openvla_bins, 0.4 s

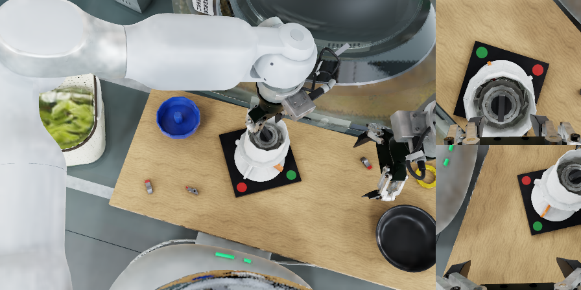R 271 50 843, -26 33 91, -6 -95 32, 97. L 105 -40 962, 1 33 94, -84 51 -17, 53. Camera 1264, 0 -32 -95

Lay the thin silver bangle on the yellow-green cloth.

128 128 128 128 128 128 255 133 128 129 129 128 129 142
